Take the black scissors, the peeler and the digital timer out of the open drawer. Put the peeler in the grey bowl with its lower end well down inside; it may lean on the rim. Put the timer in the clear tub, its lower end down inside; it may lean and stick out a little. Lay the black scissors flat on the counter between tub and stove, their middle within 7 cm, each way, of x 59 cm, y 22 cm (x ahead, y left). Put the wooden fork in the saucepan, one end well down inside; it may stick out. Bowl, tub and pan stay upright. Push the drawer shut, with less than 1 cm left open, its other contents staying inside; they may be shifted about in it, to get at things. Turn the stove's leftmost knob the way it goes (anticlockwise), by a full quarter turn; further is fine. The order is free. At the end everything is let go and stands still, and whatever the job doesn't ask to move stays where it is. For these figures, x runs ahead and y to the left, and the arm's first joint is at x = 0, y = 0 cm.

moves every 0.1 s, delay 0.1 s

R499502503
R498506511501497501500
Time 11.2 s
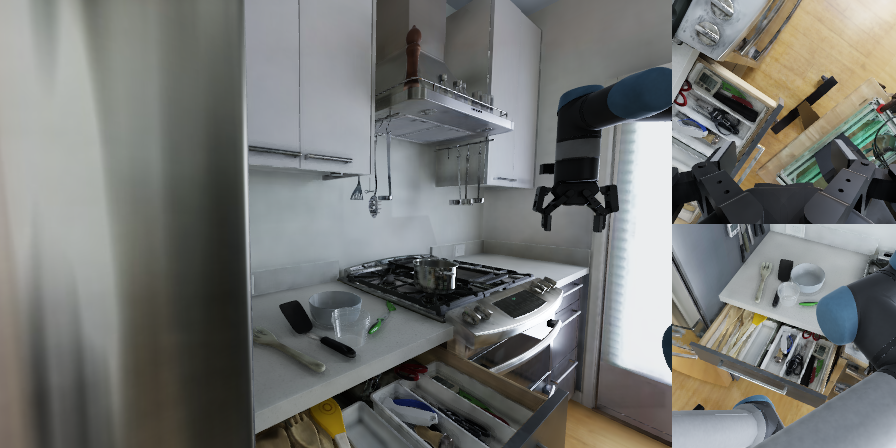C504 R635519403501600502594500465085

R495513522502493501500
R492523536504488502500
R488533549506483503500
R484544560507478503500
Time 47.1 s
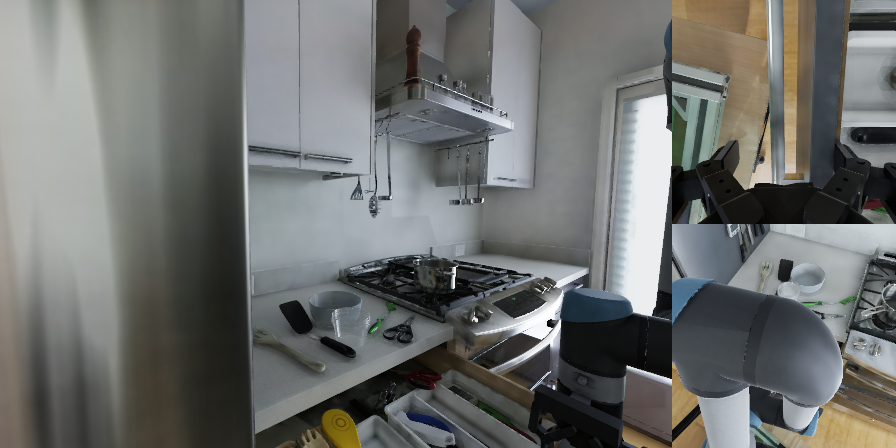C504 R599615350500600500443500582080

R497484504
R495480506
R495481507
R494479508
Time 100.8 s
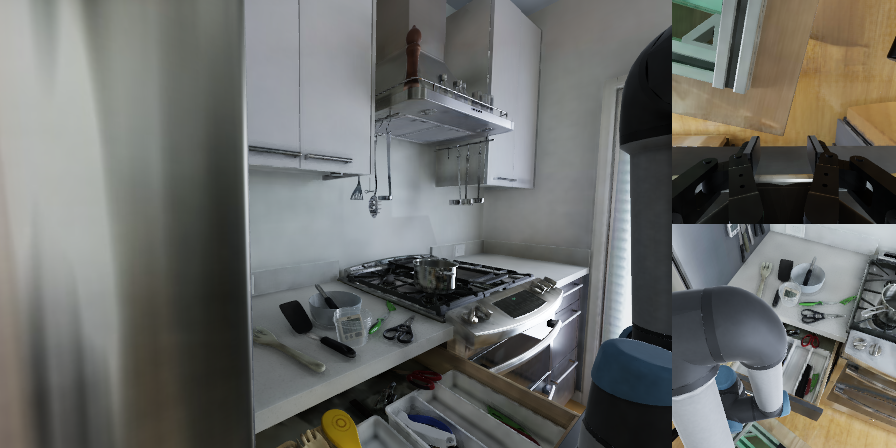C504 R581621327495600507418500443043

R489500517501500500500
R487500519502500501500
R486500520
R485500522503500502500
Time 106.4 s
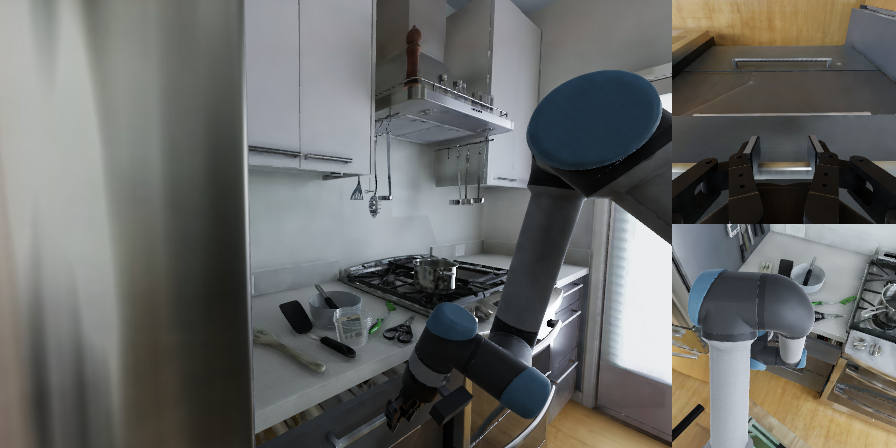C504 R535622393477592533418500443043

R489499518
R489499517
R490499516
R491499515
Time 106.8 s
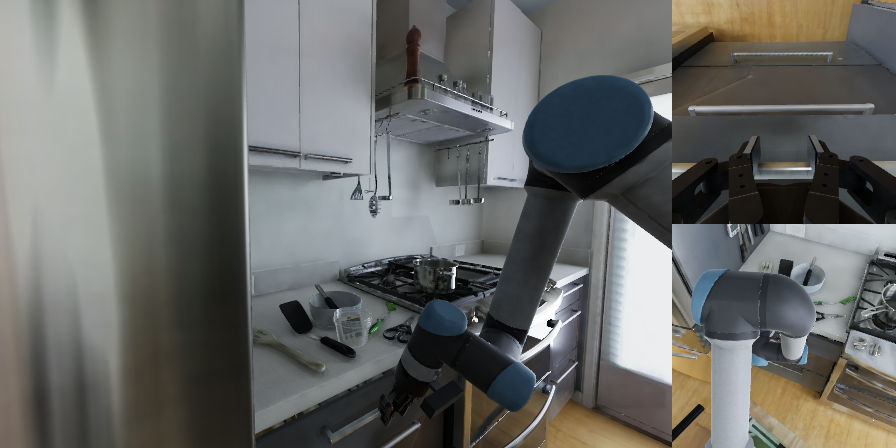C504 R533622396477592533418500443043

R492499514
R493499513
R493499512
R494499511
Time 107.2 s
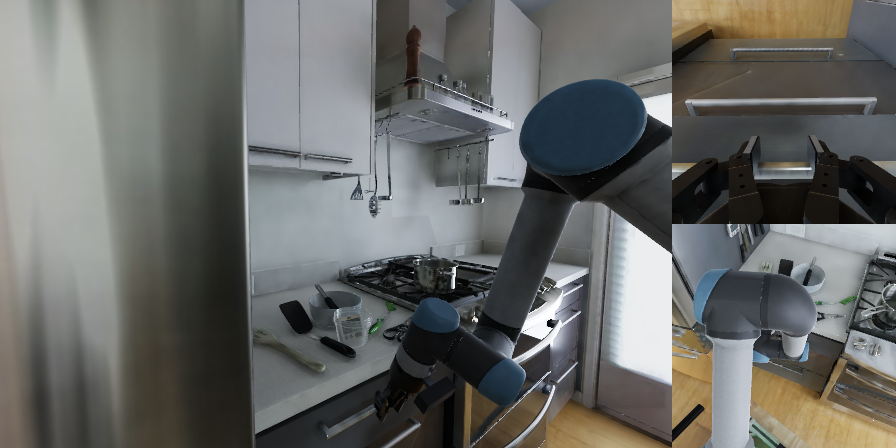C504 R531622399477592533418500443043

R495499510
R495499509
R496499509
R496499508
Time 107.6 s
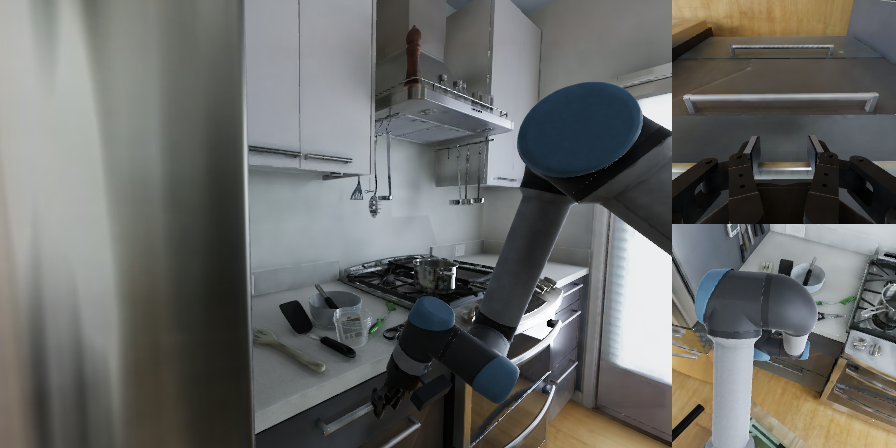C504 R529622401477592533418500443043

R496499508
R497499507
R497499506
R498499506
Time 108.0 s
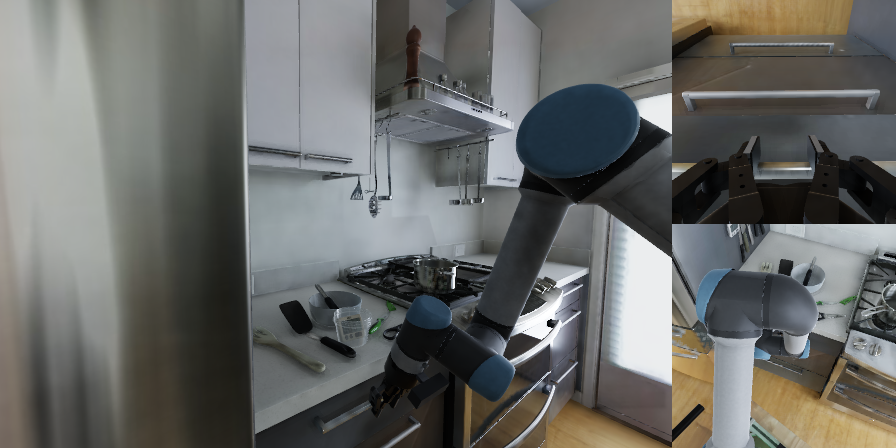C504 R529622402477592533418500443043

R498499506
R497499506
R497499506
R498499506
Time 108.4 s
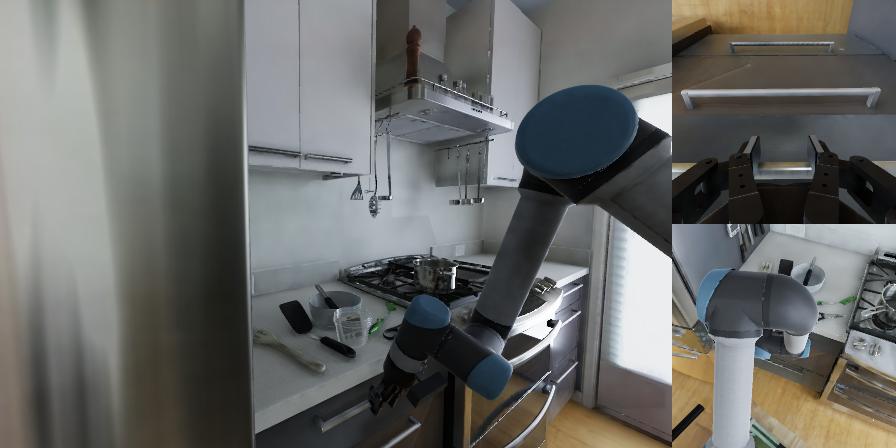C504 R528622403477592533418500443043

R498499506
R498499506
R498499506
R498499506
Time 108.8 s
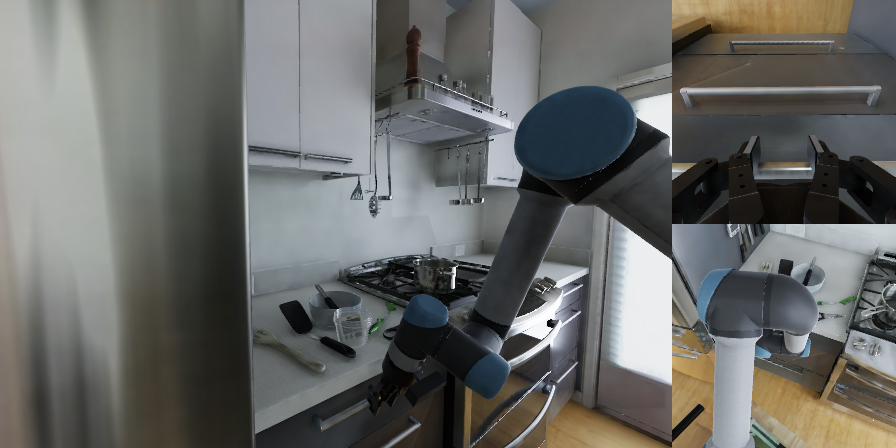C504 R528622404477592533418500443043

R498499506
R498499505
R498499505
R499499504
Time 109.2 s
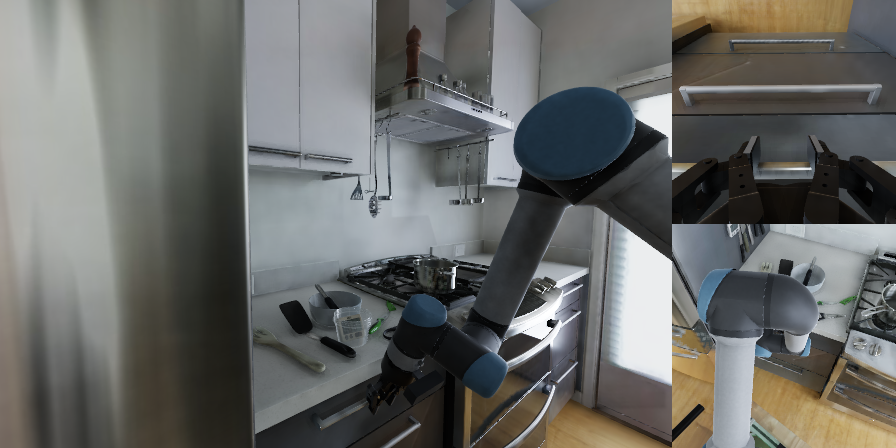C504 R527622404477592533418500443043

R499499504
R500498503
R500498503
R500499503
R500499503
R500499502
hold
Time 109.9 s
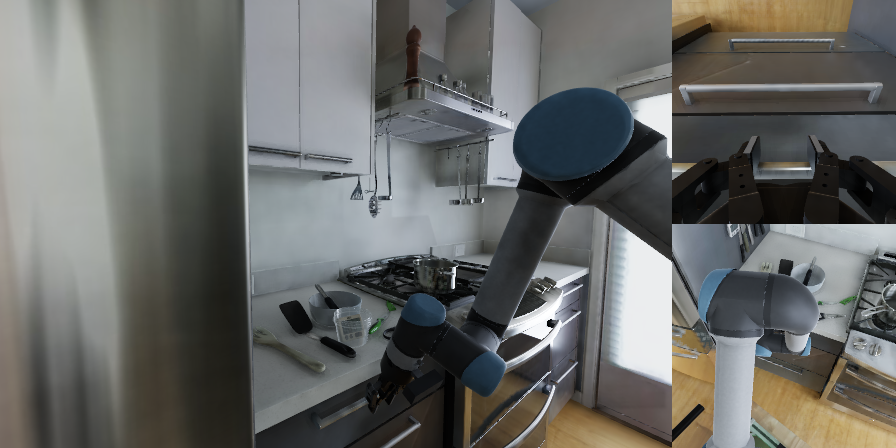C504 R527622405477592533418500443043

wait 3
R496489493
R488464474
R480431447
R476399418
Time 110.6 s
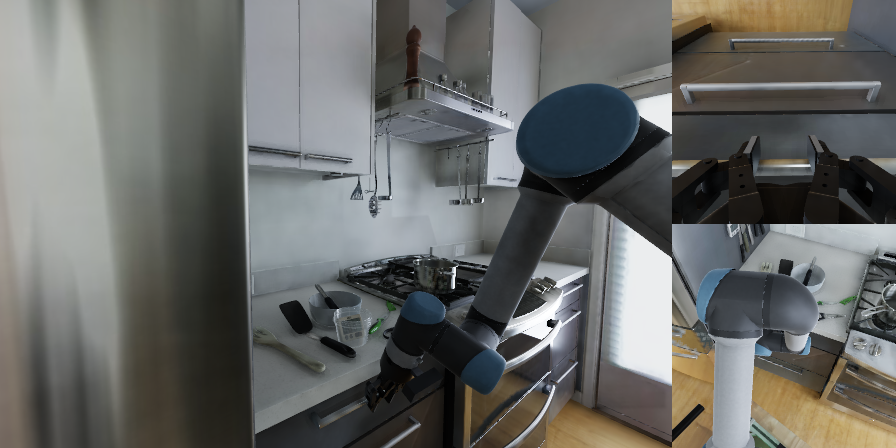C504 R526620404477592533418500443043

R481412426
R488402412
R497406411
R501428429
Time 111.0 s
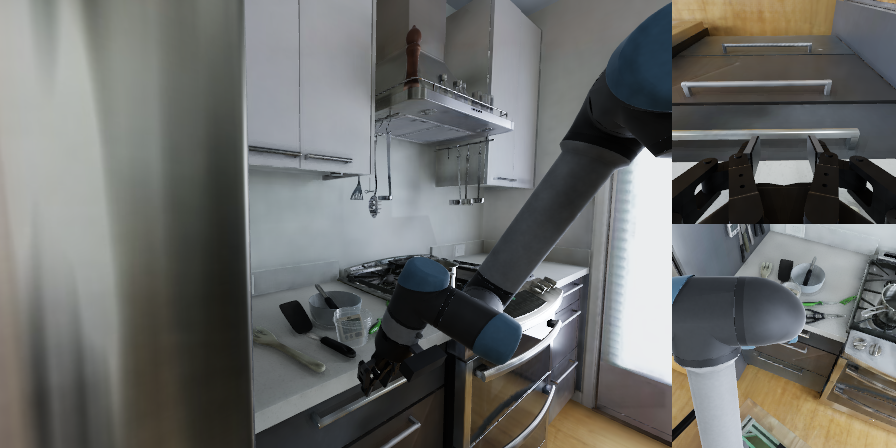C504 R521597386477591533418500443043

R504442440
R505464460
R504479474
R503490484
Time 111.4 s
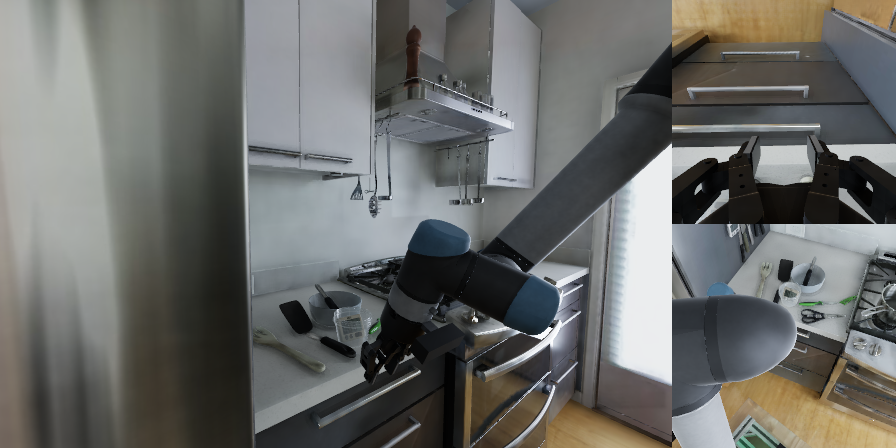C504 R521582372477591533418500443043

R502496490
R501499494
R501500495
R501501497
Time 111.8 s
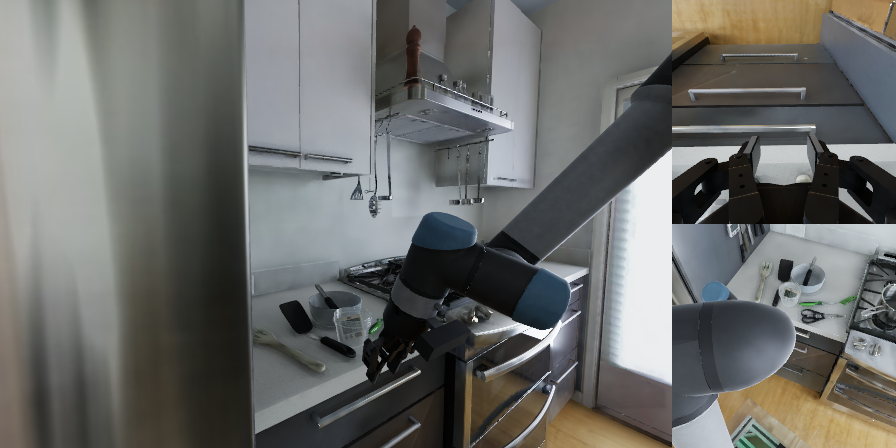C504 R521580369477591533418500443043

hold
hold
hold
hold
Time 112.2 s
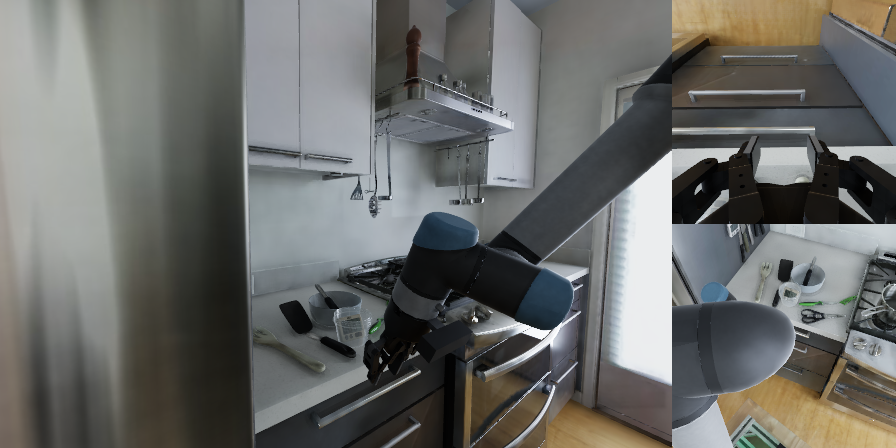C504 R522580369477592533418500443043

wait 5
R495500505
R481500514500499500500
R461500527500496500500
R438500544500494500500
R419501560500491500500
R405502574500489500500
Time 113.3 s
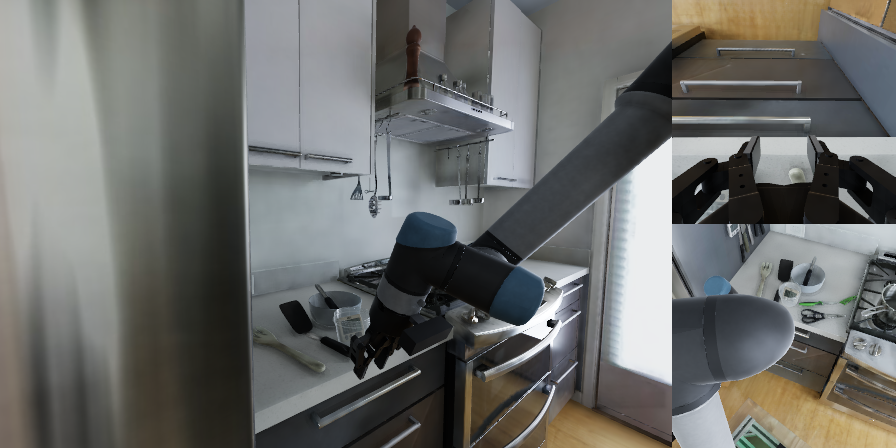C504 R514580374476591532420500441043

R399505584501488500500
R421505567501491500500
R424507569501491500500
R430509568501491500500
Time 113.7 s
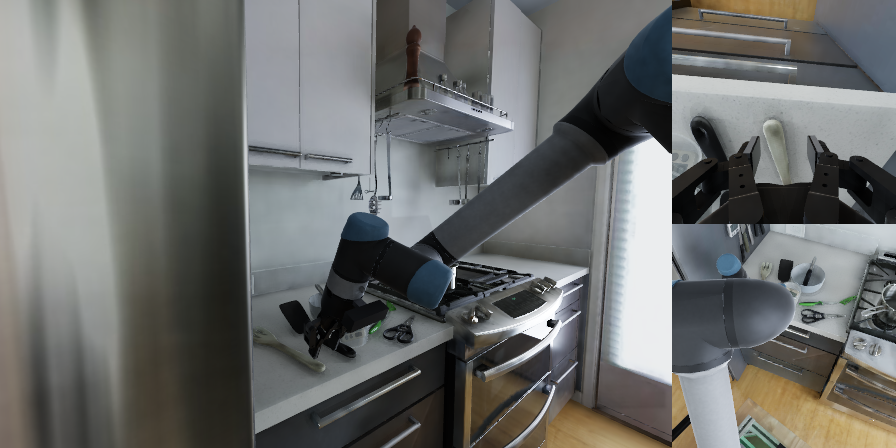C504 R491580392473591531425500434043

R433510569501490500500
R442510564501491501500
R456509550501493501500
R471506534500495500500
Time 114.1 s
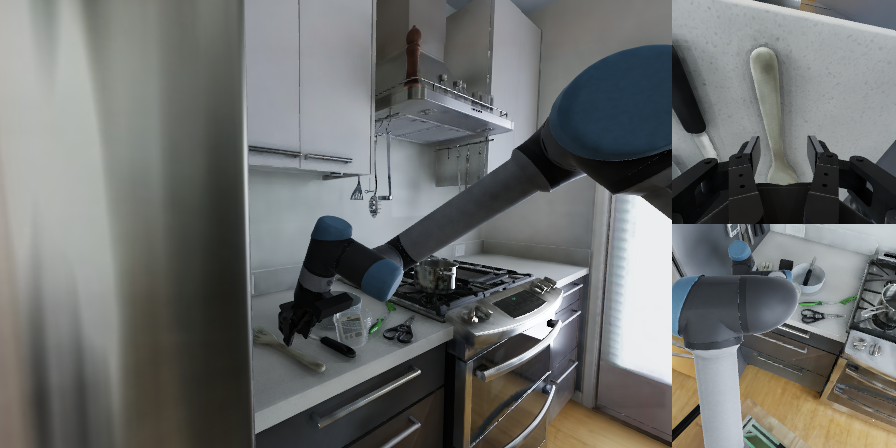C504 R475582408470591529430500428043

R483504520
R492503510
R496502504
R498501502
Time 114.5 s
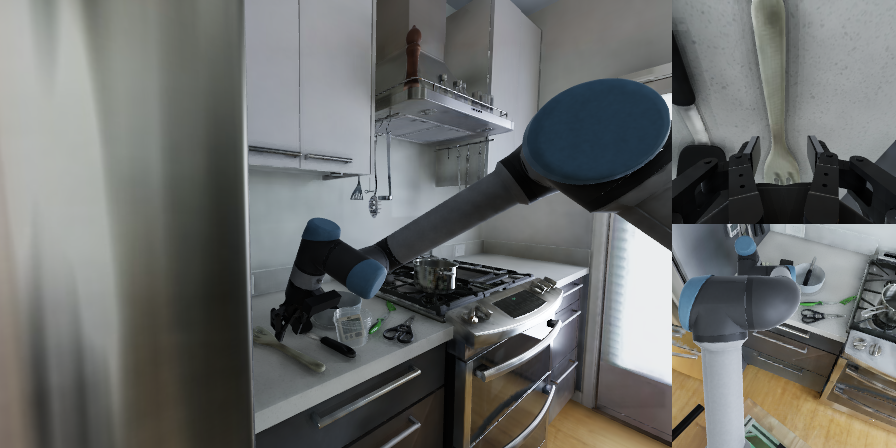C504 R470583414469591528433500426043

hold
hold
hold
hold
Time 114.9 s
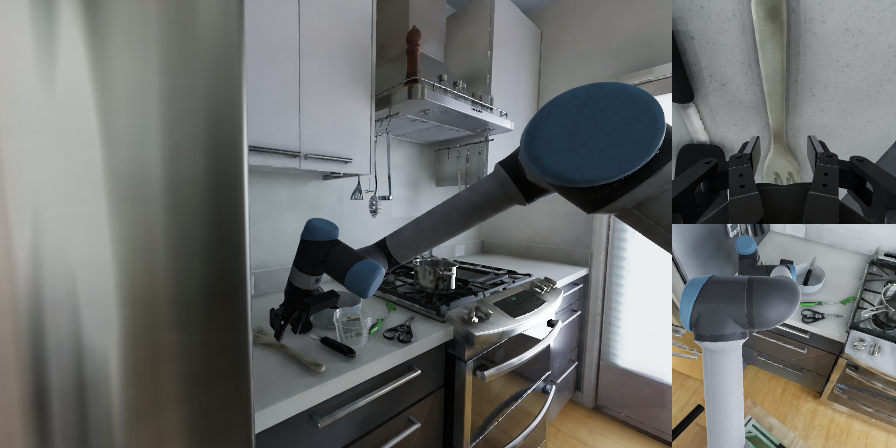C504 R469584415469591528433500426043

hold
R500504502
R499507505
R498510507
R497511509
R496511510500499501500
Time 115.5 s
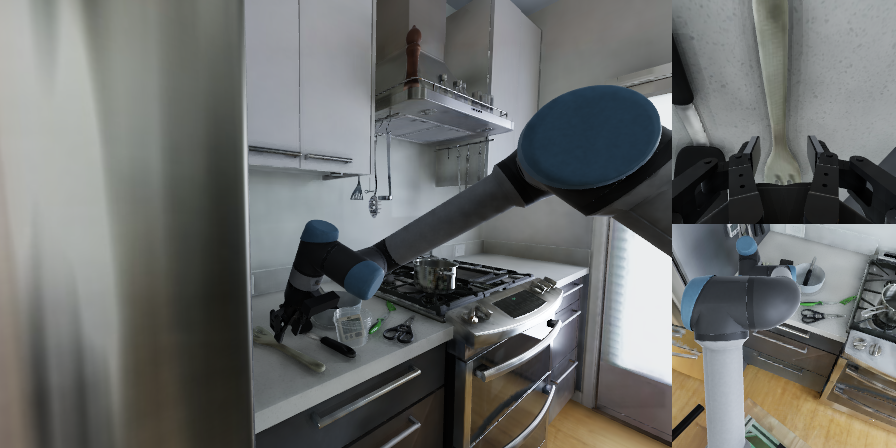C504 R469585415469591528433500426043

R496510510
R496509509
R496508508
R496508506
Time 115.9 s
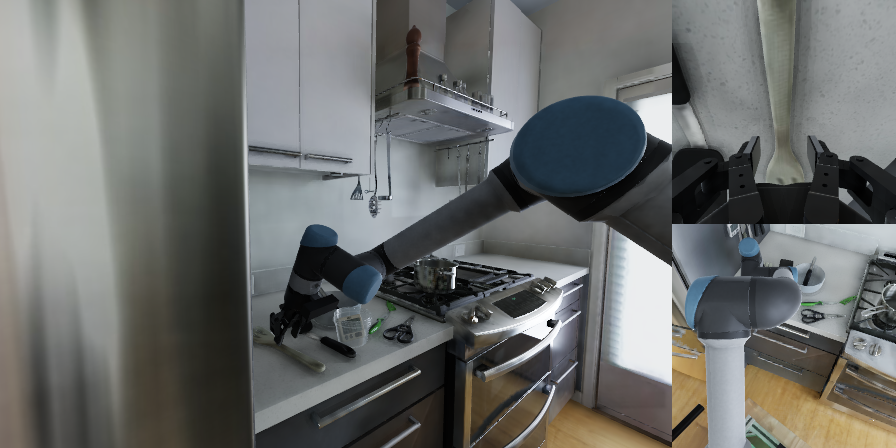C504 R468588417469591528433500425043

R497507505
R497507504
R497507503
R497506503
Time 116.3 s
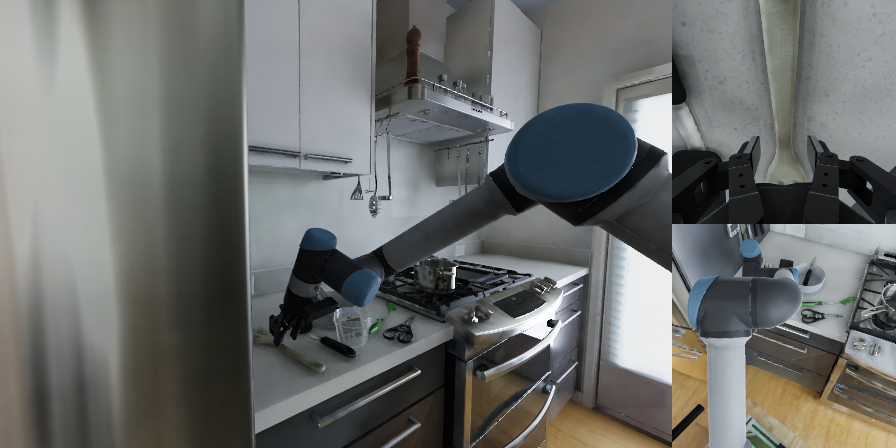C504 R468590419469591527434500425043

R497505503
R497504502
R498504502
R498504502
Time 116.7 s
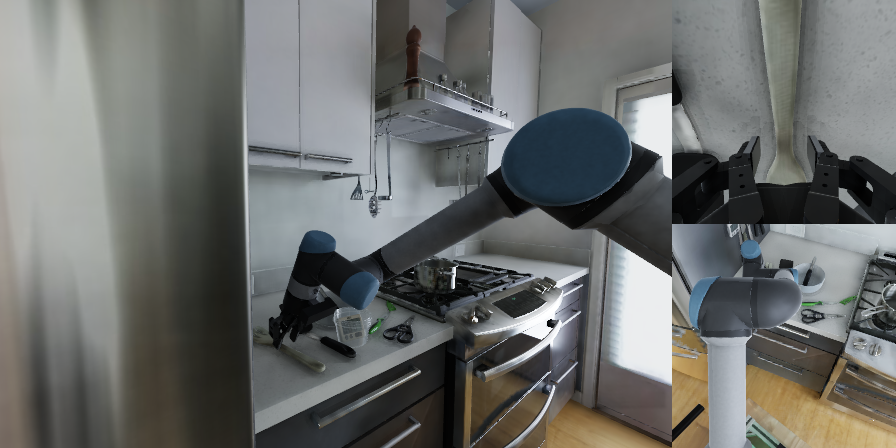C504 R467591419469591527434500425043

R498503502
R498503502
R498503502
R498503502
